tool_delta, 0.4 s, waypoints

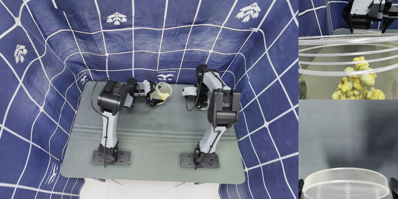R 312 880 516, 14 99 0, 13 -2 99, 93. L 77 862 549, 99 12 12, 12 3 -99, 94. Camera 947, 1 86 51, 100 -1 0

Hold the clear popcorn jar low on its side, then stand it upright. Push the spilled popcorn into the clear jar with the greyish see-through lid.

R490510526502471498490 L481505491501499498489
